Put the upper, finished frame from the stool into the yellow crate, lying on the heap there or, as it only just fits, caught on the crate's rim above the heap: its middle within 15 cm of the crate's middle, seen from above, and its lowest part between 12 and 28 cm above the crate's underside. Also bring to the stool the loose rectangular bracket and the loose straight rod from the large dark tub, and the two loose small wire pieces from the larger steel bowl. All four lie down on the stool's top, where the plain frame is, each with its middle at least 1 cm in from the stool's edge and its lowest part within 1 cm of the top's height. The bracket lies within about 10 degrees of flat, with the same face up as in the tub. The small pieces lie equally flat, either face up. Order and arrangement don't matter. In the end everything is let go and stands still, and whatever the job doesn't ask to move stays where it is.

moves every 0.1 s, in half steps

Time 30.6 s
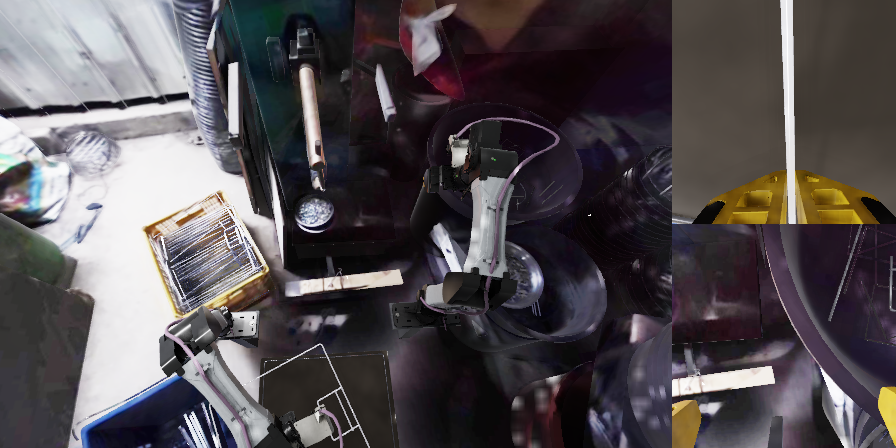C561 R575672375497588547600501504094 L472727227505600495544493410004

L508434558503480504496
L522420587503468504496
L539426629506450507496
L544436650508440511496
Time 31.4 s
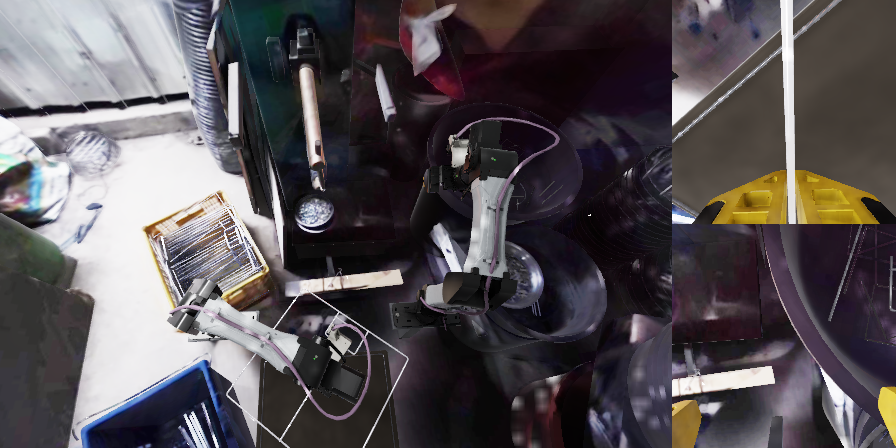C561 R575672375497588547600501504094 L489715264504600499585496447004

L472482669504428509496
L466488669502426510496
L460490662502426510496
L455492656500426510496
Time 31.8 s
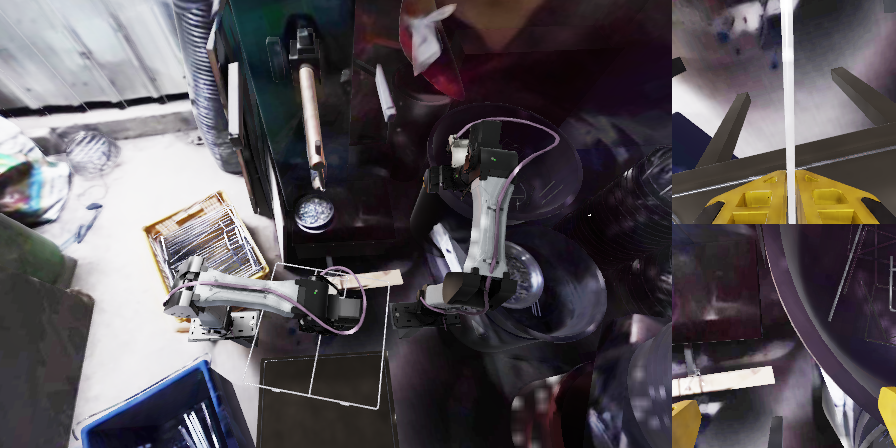C561 R575672375497588547600501504094 L488714292504600501599496487004

L443492649500426508496
L434492644500428508496
L420492637498430509496
L416490634497430507496
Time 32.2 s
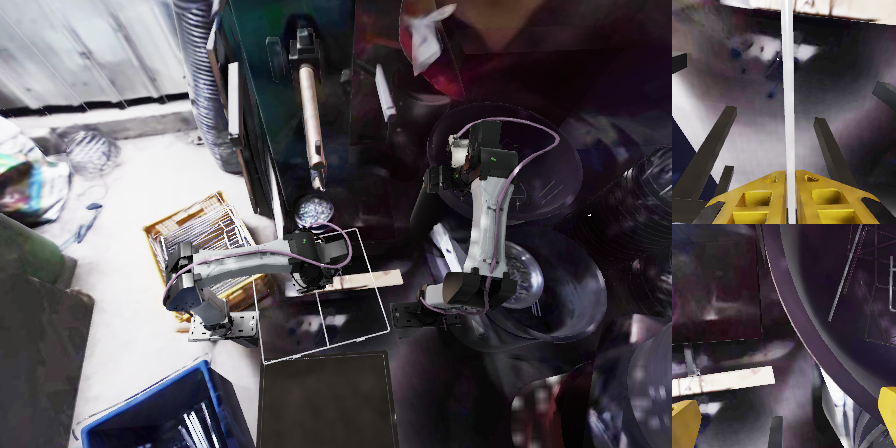C561 R575672375497588547600501504094 L483714316503600502597497523004

L402494627497432507496
L397494622495434507496
L384494610495434507496
L378496601495434505496
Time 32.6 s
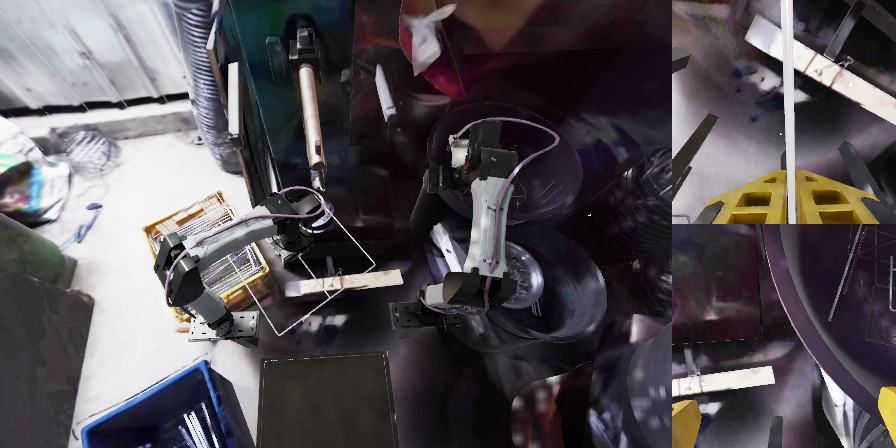C561 R575672375497588547600501504094 L467714343502600503578497563004

L365500589495434505496
L359502580495434505496
L355506569495436503496
L356508563495438503496
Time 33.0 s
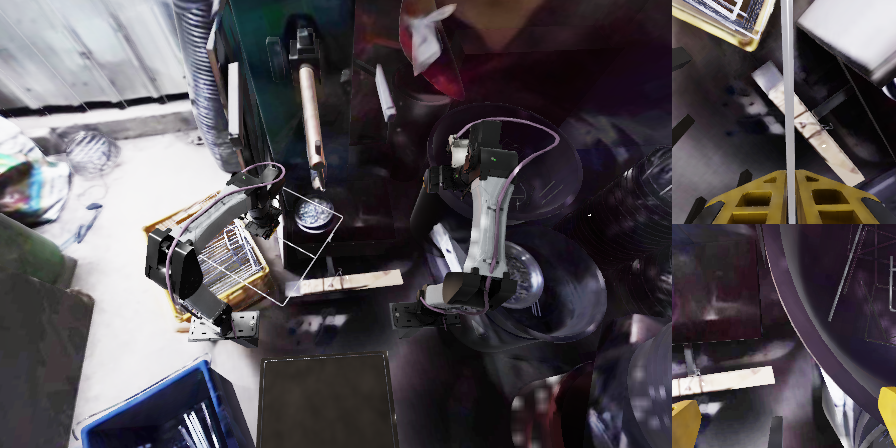C561 R575672375497588547600501504094 L445715360501600503548497588004

L353516549495440503496
L351522541492444502496
L350534533490446502496
L351542529490448502496
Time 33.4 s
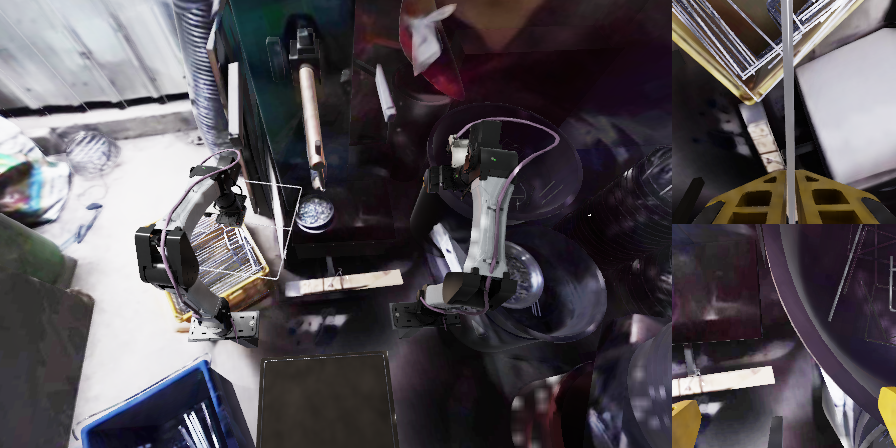C561 R575672375497588547600501504094 L423717369500600504517496598004

L355552522492454500496
L359556517494458499496
L362566513494462499496
L365574510494466499496
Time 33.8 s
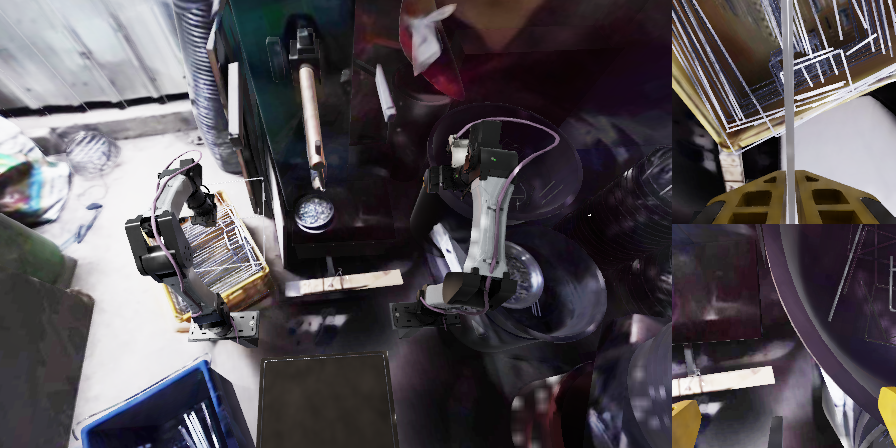C561 R575672375497588547600501504094 L395727375499600502486498599004

L371584507494470499496
L375590508496474499496
L391602504498480500496
L403610506500488500496
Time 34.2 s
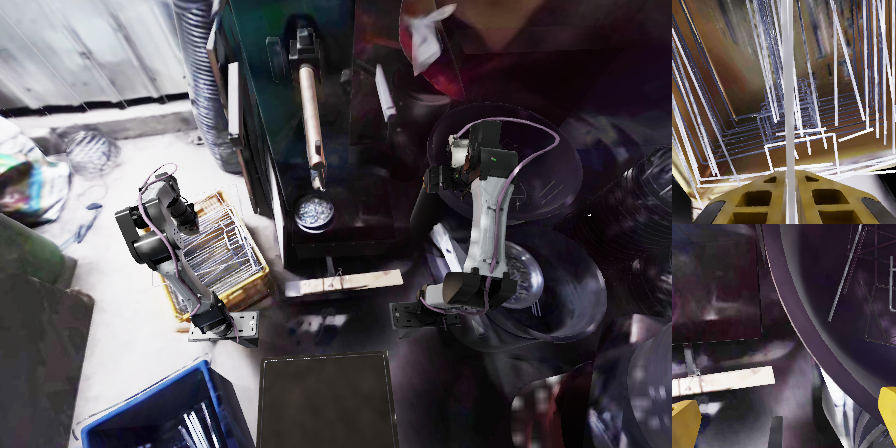C561 R575672375497588547600501504094 L375744376500600499469501595004

L427616503
L444624497
L466614493
L482604492
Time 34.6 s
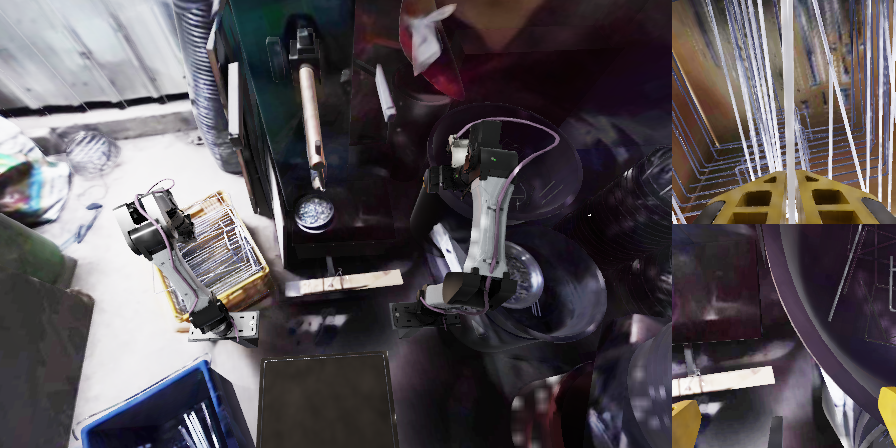C561 R575672375497588547600501504094 L366763376499600500467500594004

L492580493
L497564495
L500548490
L503540485
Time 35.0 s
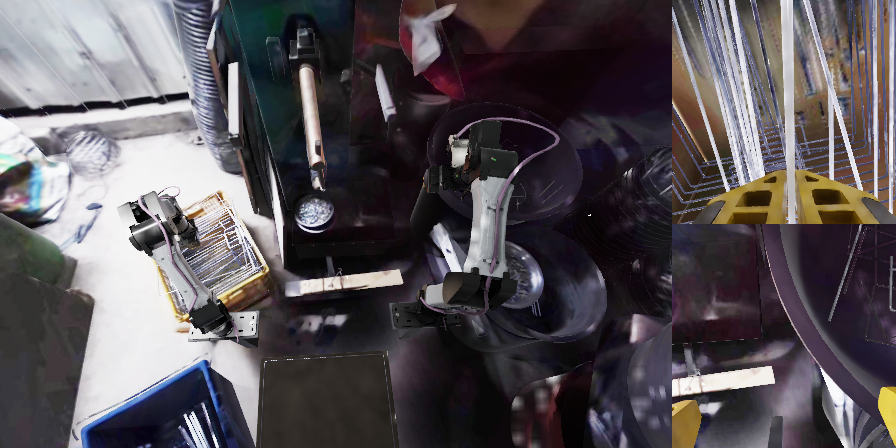C561 R575672375497588547600501504094 L365772378498600503468497595004

L506532480493498497496
L506528478493498495496
L508520478491498496496
L509516476491500496496
